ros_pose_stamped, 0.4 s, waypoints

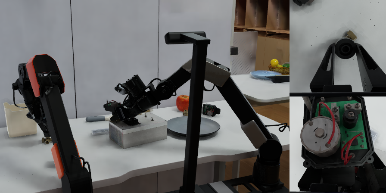R 351 103 87, 73 43 -53, 50 -86 0, 47. L 416 355 45, 17 -31 -94, -87 -49 0, 30. Camera -902 494 528, 89 -36 -26, -38 -93 0
right_pose: {position: {x: 0.3508, y: 0.1031, z: 0.0869}, orientation: {x: -0.844, y: -0.227, z: -0.468, w: 0.127}}
right_gripper: {position: 0.0466}
left_pose: {position: {x: 0.4161, y: 0.3550, z: 0.0447}, orientation: {x: 0.850, y: -0.495, z: 0.152, w: 0.091}}
left_gripper: {position: 0.0305}

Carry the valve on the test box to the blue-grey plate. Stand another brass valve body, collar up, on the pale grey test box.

right_pose: {position: {x: 0.3523, y: 0.0853, z: 0.1140}, orientation: {x: -0.845, y: -0.228, z: -0.467, w: 0.127}}
right_gripper: {position: 0.0325}
left_pose: {position: {x: 0.4160, y: 0.3552, z: 0.0445}, orientation: {x: 0.850, y: -0.495, z: 0.152, w: 0.091}}
left_gripper: {position: 0.0163}
